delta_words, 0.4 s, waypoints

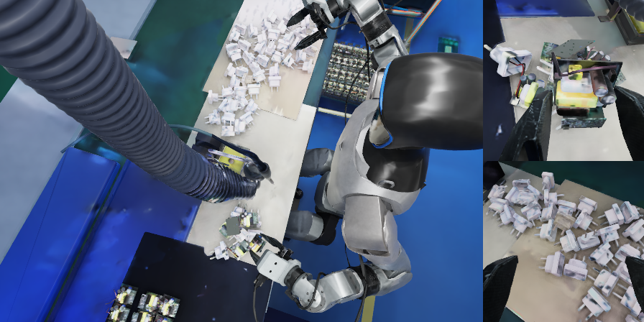R 149 584 572, -78 59 -18, -17 7 98, 82. L 42 677 4, -63 50 59, 57 -22 79, 43. Camera 758, 0 95 32, 100 0 0

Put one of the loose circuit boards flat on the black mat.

L right 4 up 16 near 4 tipaway 1 close 43
